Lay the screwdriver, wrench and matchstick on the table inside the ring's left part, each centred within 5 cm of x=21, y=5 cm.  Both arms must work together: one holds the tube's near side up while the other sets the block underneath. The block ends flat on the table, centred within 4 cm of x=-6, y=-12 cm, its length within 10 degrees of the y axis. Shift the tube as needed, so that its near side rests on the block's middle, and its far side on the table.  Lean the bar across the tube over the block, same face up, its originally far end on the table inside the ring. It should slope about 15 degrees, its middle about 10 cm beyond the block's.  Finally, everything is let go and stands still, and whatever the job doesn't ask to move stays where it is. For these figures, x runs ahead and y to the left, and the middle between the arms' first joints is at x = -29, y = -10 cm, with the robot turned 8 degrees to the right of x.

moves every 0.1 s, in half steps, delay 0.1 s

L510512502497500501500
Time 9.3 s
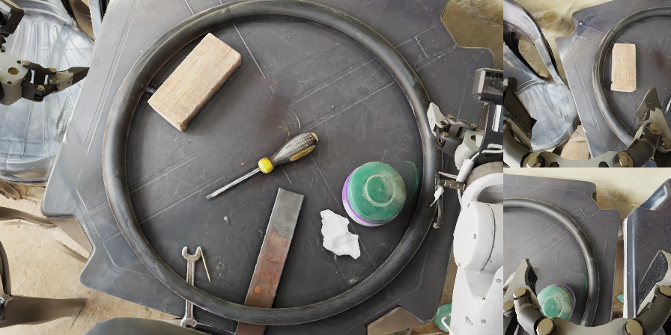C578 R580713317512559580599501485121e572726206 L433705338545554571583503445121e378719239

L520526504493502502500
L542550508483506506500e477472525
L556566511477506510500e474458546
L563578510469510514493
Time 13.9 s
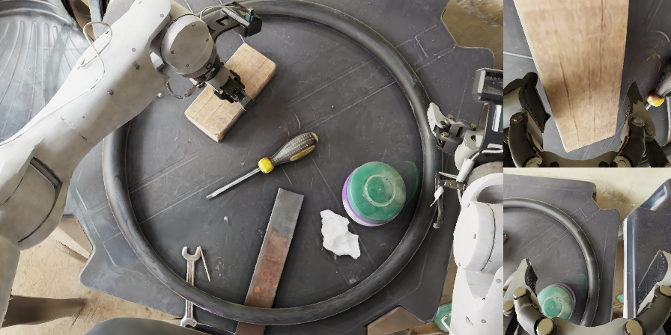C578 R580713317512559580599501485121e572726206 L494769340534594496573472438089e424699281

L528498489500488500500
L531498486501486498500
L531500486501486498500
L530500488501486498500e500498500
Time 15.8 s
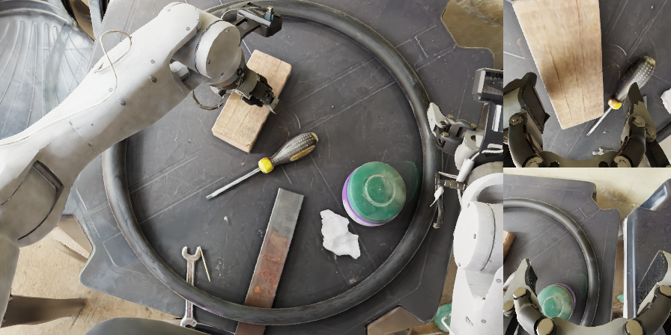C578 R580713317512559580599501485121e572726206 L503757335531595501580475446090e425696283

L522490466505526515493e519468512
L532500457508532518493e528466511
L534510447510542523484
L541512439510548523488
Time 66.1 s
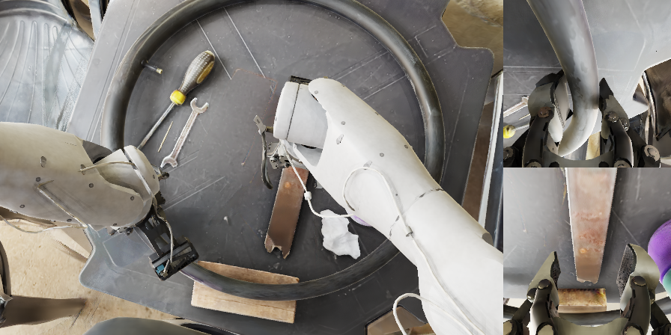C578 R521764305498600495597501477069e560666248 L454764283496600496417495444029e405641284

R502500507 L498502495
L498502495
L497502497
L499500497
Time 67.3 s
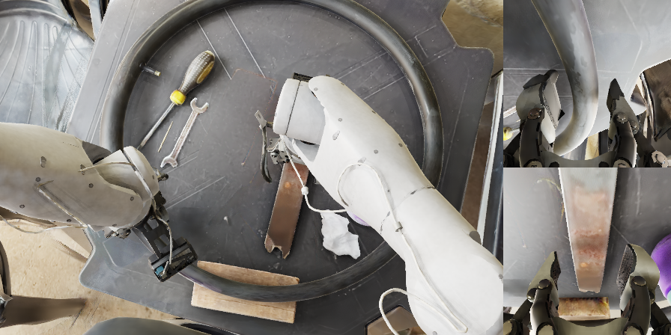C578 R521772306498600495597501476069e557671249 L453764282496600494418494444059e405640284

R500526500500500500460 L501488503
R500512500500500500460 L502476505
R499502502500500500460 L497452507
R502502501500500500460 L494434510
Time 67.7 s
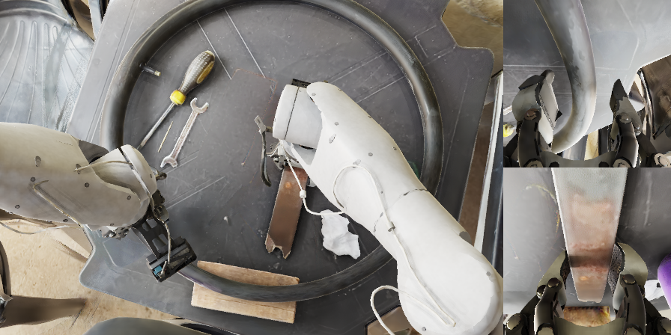C578 R521774306497600495597501476047e556674249 L452760282496600494418493444059e402637281

R502502501500500500460 L483418517
R502502501500500500460 L472412521
R502490501 L472426521
R502478501 L473440520
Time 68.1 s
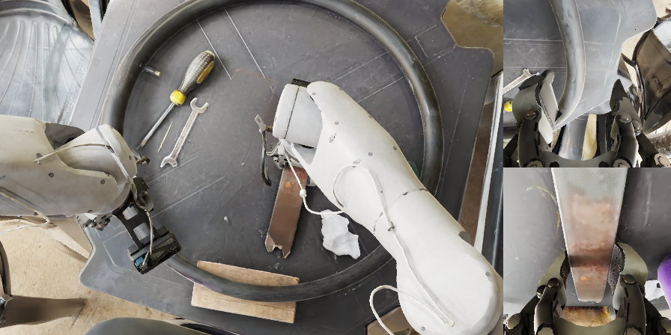C578 R521774306498600495597501476047e557672249 L447743285496600494418493444059e393628274

R500456500 L479460515e487464467
R500440504e507450498 L487472512e504462474
R498446506e503456497 L490486509
R503458508 L496496505
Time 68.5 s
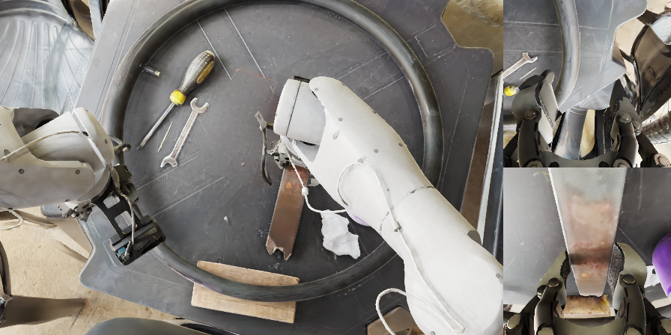C578 R521766306497600494597501476046e557668249 L444738287497600495418494443059e391624269

R499476504 Le517484496
R499488504502500501460 Le517484496
R499492504502500501460 L499498504
R499492504500500500460
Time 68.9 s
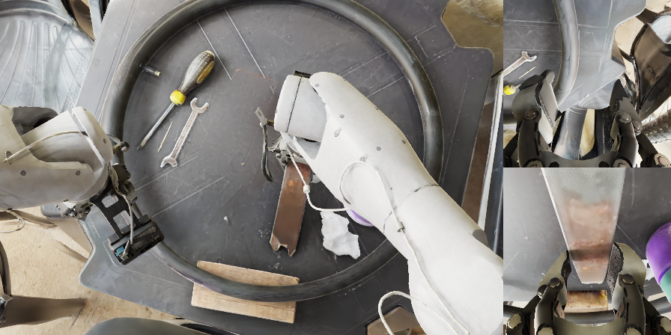C578 R522764306498600495597501476044e558665249 L444738287497600495418494443059e392622268

R499492504
R499492504
R499494504
R497496501
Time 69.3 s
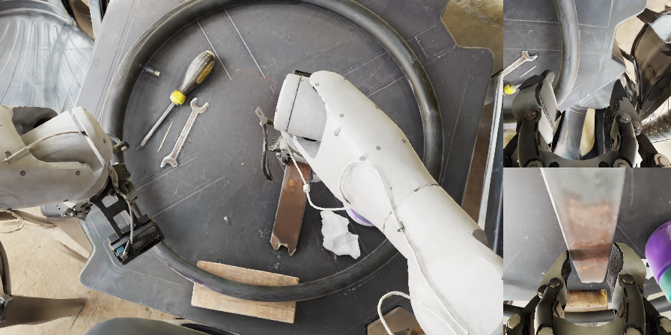C578 R522764306498600495597501476044e557665249 L444738287497600495418494444059e392622268

hold
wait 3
R500516500
R500534500
R500542500
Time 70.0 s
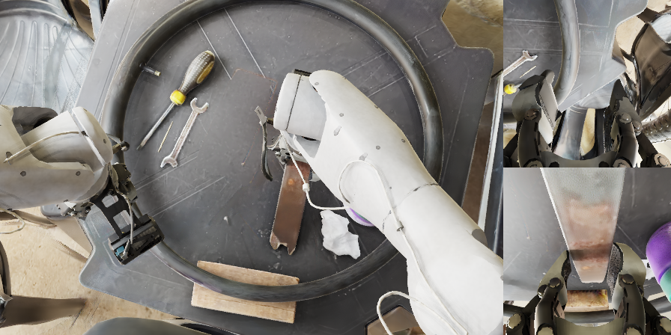C578 R521766307498600495597501476044e557666249 L444738287497600495418494444059e393622268

R501538496
R503524499500500500522
R503512499500500500522
R503514499501498498521
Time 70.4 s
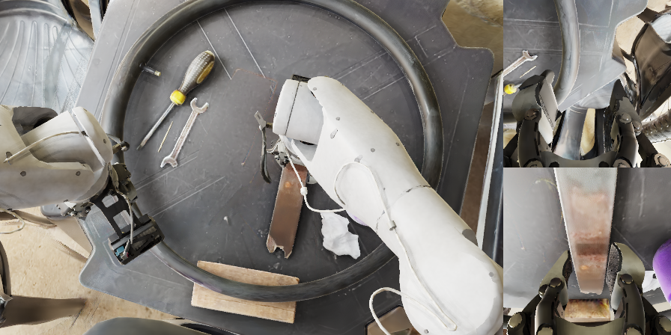C578 R521770307497600495597501476060e556670250 L444738287497600495418494444059e393622268

R504522495501496498506
R505526493500494500500
R507528494
R509520495
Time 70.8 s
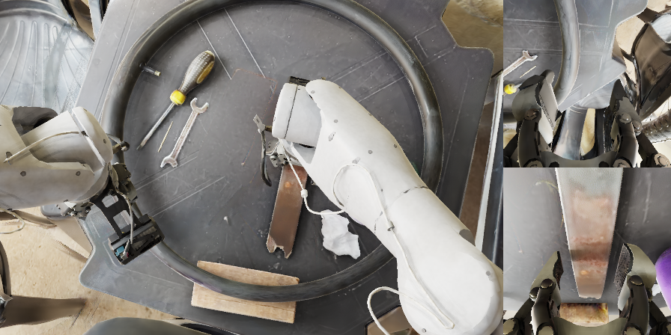C578 R521773306497600496598502479063e556671250 L444738287497600495418494444059e393622268

R506512496
R506508496
R506508496
R504508495
R504508495
R503506497
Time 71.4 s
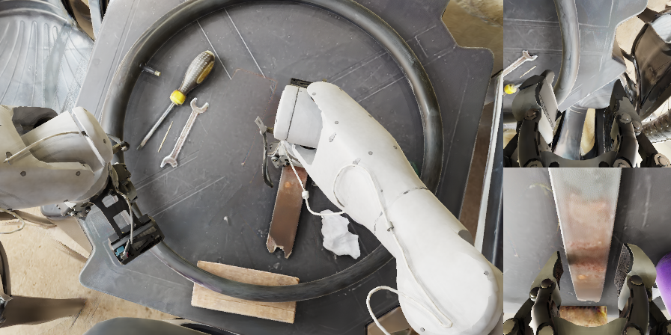C578 R521774306497600496598502479063e556672250 L444738287497600495418494444059e393622268

R503504499
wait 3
R496500499
R492500499
R492500499500500500460
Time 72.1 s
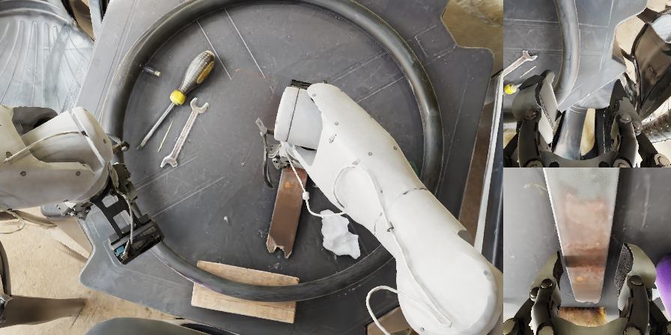C578 R522774306498600495598501479058e556672250 L444738287497600495418494444059e393622268

R492502499500500500460
R496500500500500500460
R498500499500500500460
R498502499500500500460
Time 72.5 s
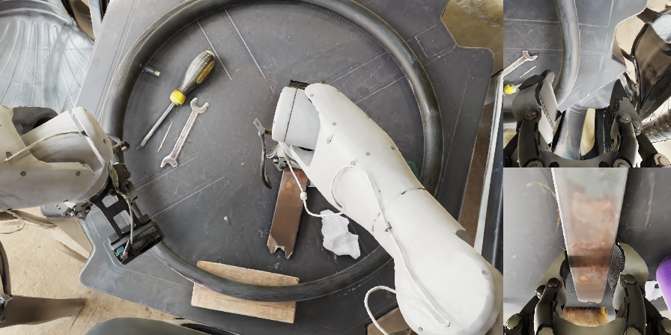C578 R521774306498600495598501478048e556672250 L444738287497600495418494444059e393622268

R498502499500500500460
R498490499
R498480499
R497458501
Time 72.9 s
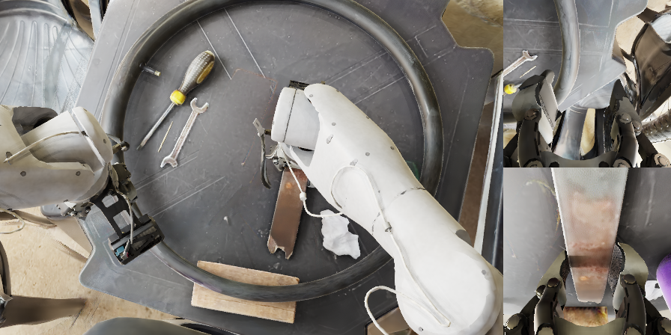C578 R521774305498600495598501479048e556671250 L444738287497600495418494444059e393622268

R500438506
R499442508
R500456506
R499476502
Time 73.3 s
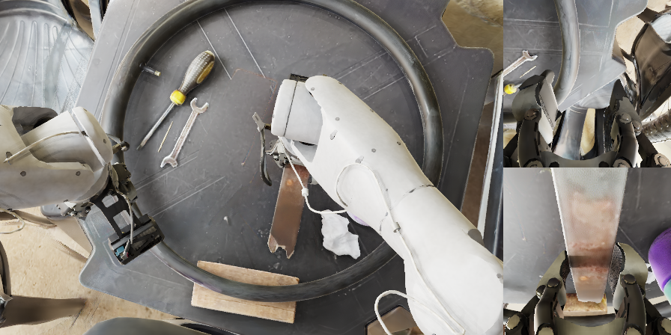C578 R521765305498600495598500479047e557666249 L444738287497600495418494444059e393622268

R499486504
R499492504
R499492504
R499492504500500500460
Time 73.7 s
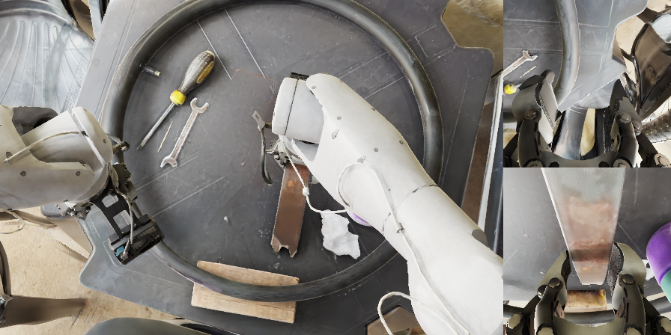C578 R521764305498600495598501479044e558665249 L444738287497600495418494444059e393622268

R499492504500500500460
R499494504502500501460
hold
hold
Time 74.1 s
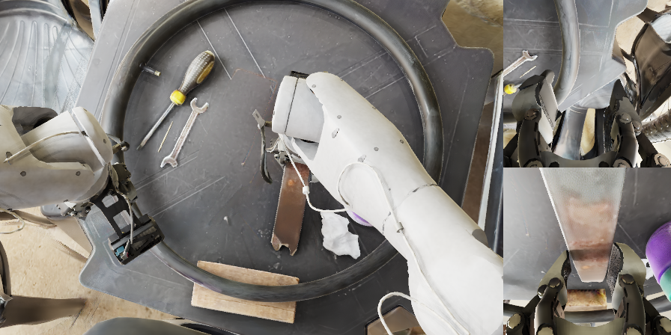C578 R521763306498600495598501479044e557665249 L444738287497600495418494444059e393622268

hold
hold
R500518500
R500536500
R501542498
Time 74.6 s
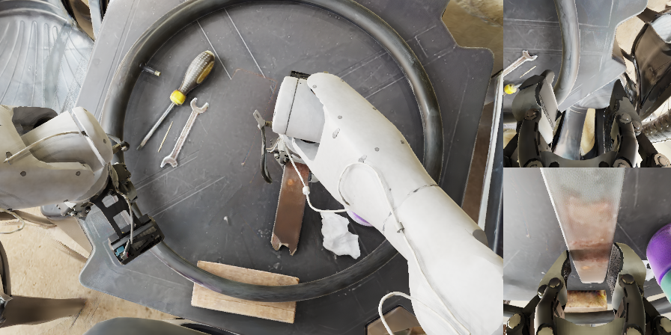C578 R521767306498600496598501478043e557667249 L444738287497600495418494444059e393622268

R500538496
R500524500498500499522
R500512500498500499522
R498512489500498500520
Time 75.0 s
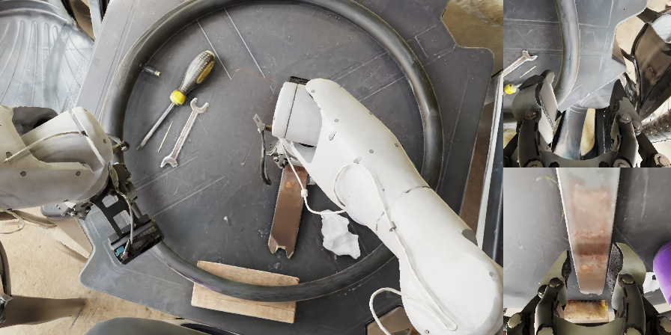C578 R521770307497600495598501478059e557669249 L444738287497600495418494444059e393622268

R496520477500496500505
R496520471498494499500
R496520473
R498514482
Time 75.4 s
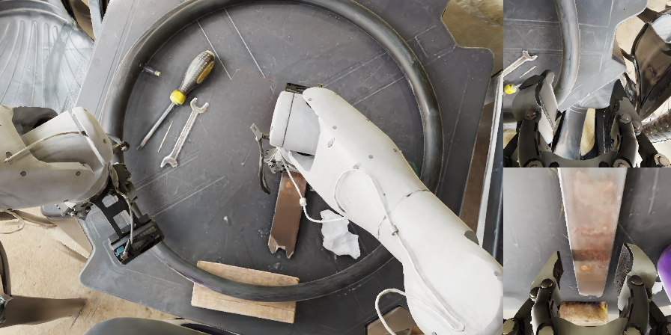C578 R520773303498600496598501481063e558670249 L444738287497600495418494444059e393622268

R502510490
R502506494
R500506494
R500506494
R500506494
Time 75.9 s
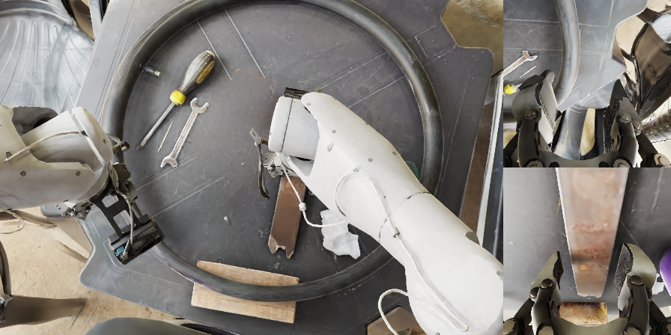C578 R520773302498600495598501481063e558670249 L444738287497600495418494444059e393622268

R501506496
R501504498
hold
hold
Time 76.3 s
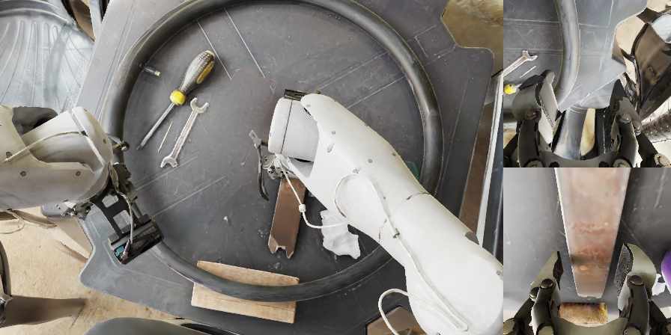C578 R520774302498600495598501481063e558670249 L444738287497600495418494444059e393622268

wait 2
R500500500
R501498498500502500500
R501498498500502500460
R500498500500502500460
R499498502500502500460
R502498501500500500460
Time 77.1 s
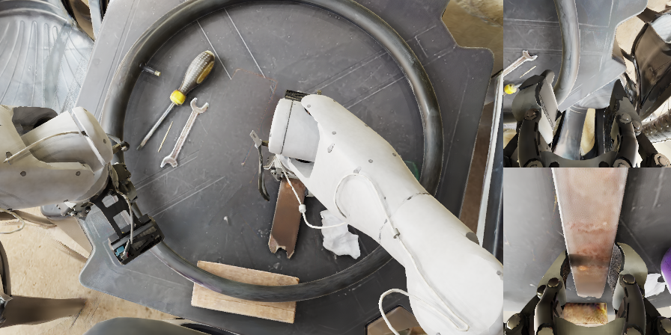C578 R520774301498600495598501480047e558670249 L444738287497600495418494444059e393622268

R501498503500500500460
R500498500500500500460
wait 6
R501492503497500501490
R500486504495500502490
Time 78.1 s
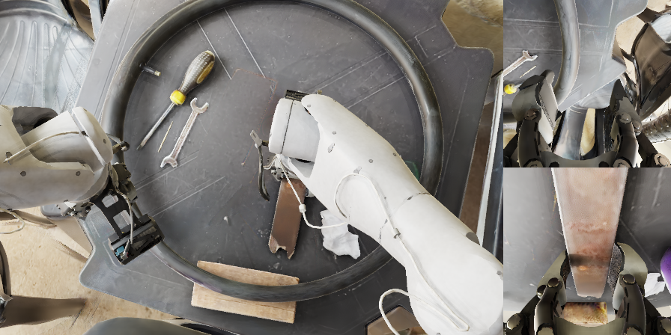C578 R520773301497600493598501480047e557670249 L444738287497600495418494444059e393622268

R502478507489500502490
R502474507484500502490
R501472509484500502490
R503472510482500502490
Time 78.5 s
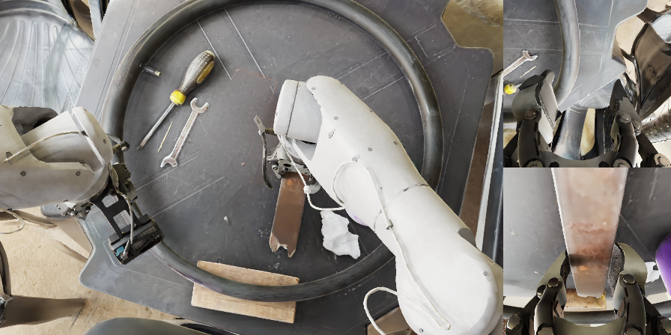C578 R520767302495598481598502480047e553670251 L444738287497600495418494444059e393622268

R501476509485500500490
R499480508489500500490
R499490502493500502490
hold
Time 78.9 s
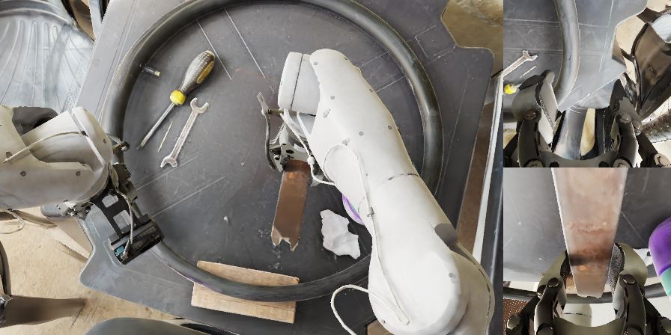C578 R520763303494597475598501480047e548671252 L444738287497600495418494444059e393622268

hold
hold
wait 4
R497490497
R494480493
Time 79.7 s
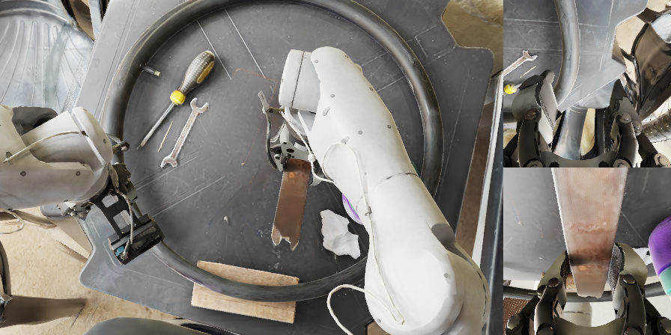C578 R520763302494596474598501480047e548670251 L444738287497600495418494444059e393622268

R485472477
R475472465
R467476448497498501490
R462482442
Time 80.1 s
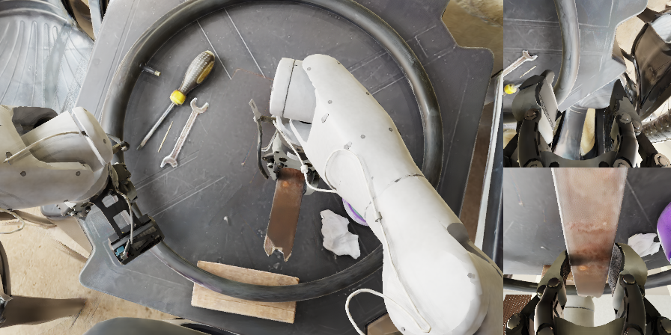C578 R515759294494596473598500480047e553664250 L444738287497600495418494444059e393622268

R460486437497498501490
R459488435497496503490
R460496437
R459500439497498501490e504482495
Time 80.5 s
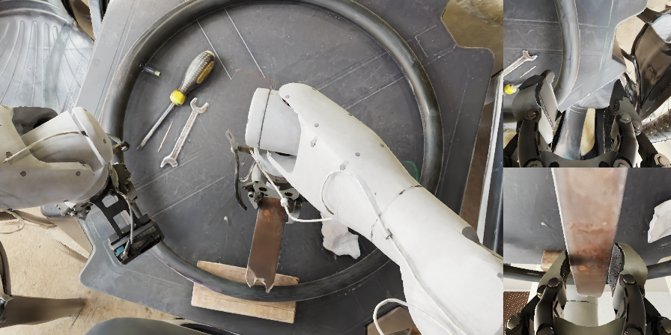C578 R508758283494596472598500481046e556660249 L444738287497600495418494444059e393622268

R466510450e494486500
R479520462
R490522477
R491518484
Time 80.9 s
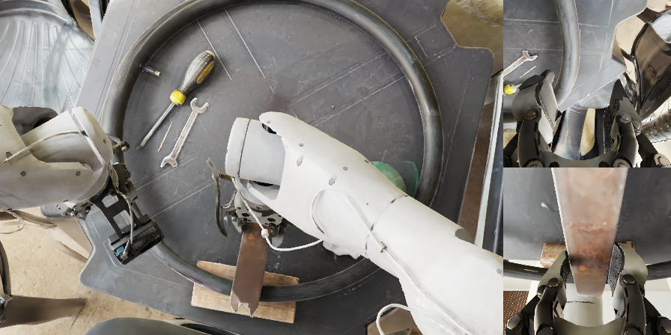C578 R503761275495596471598500482046e555659249 L444738287497600495418494444059e393622268

R495510496499500502524e484488502
R497504497499500502524e480478503
R505500504501498498521
R504502501501500498505
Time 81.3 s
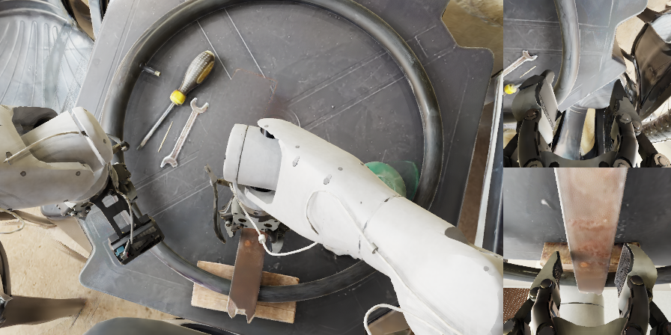C578 R502762275494595470598501482069e554658249 L444738287497600495418494444059e393622268

hold
hold
hold
hold
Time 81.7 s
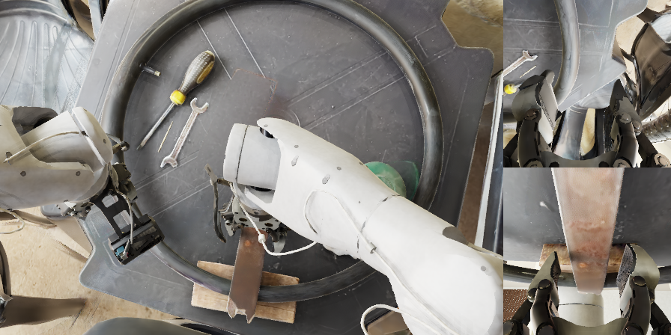C578 R502762274494595471598501482069e554656249 L444738287497600495418494444059e393622268

hold
R503482503
R506462511
R523426524509494499500
R540404531520486497500e517408468
R553404529527484498500e530402456
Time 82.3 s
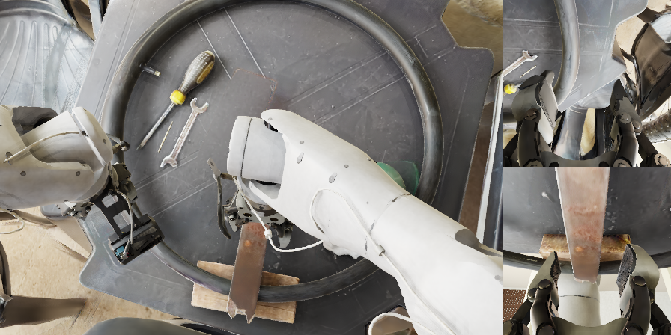C578 R506750278495597476599502487069e556649246 L444738287497600495418494444059e393622268

R562416522527484496500
R552440514519488497500
R537460510511494498500
R520482504
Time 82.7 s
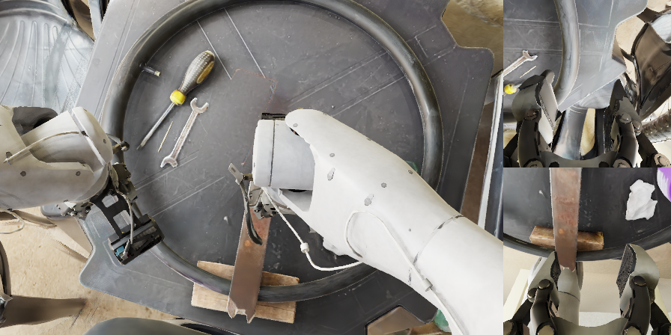C578 R516737281498599489600501496069e561636239 L444738287497600495418494444059e393622268

R508492501
hold
hold
hold
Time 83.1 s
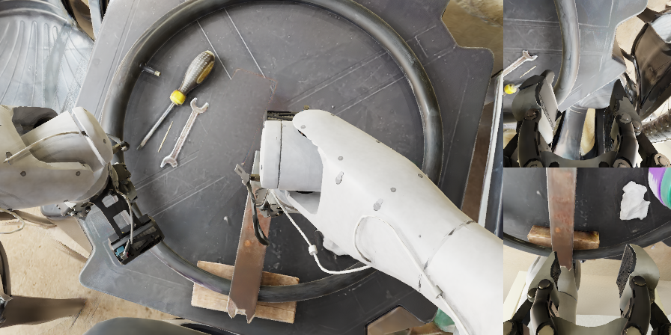C578 R516737281499599490600501496069e562635238 L444738287497600495418494444059e393622268

hold
hold
hold
hold
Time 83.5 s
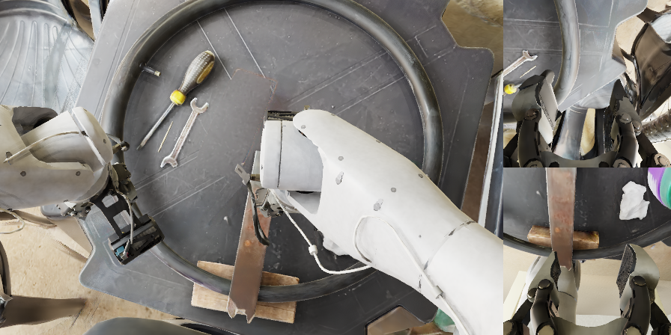C578 R516737281499599490600501496069e562634238 L444738287497600495418494444059e393622268

hold
hold
hold
hold
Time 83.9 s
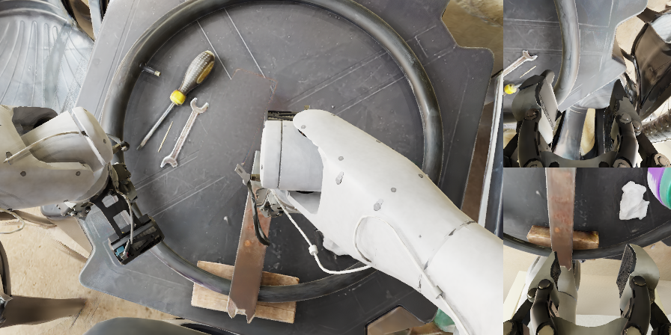C578 R516737281499599490600501496069e562634238 L444738287497600495418494444059e393622268

hold
hold
hold
hold
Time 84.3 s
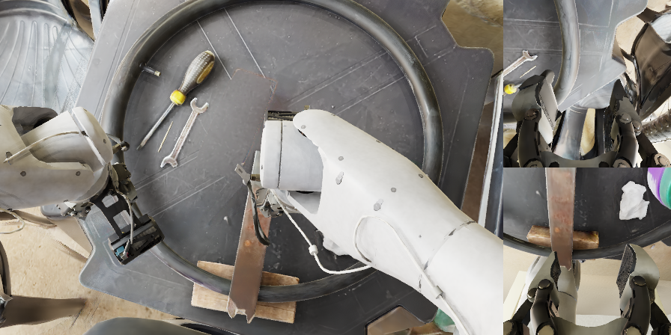C578 R516737281499599490600501496069e562634238 L444738287497600495418494444059e393622268

done
